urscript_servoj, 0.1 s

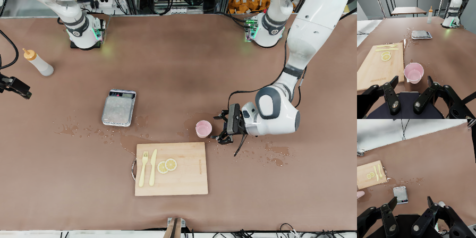R joints -2 0 5 -95 -1 96 19, 564 -488 439, 2 -3 -100, -23 -97 2, 85. L joints -9 35 -12 -103 -57 129 123, 579 175 108, -13 -73 -67, -99 17 1, 85. Camera 864 34 1036, -33 -2 -94, 0 100 -2
servoj([-0.0280, -0.0083, 0.0887, -1.6587, -0.0237, 1.6775, 0.3234]) # right
rq_move(1) # right
servoj([-0.1539, 0.6096, -0.2052, -1.7955, -0.9908, 2.2441, 2.1494]) # left
rq_move(0) # left

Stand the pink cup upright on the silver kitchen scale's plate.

servoj([-0.1877, 0.6834, -0.2302, -1.7738, -1.0143, 2.3321, 2.1692]) # left
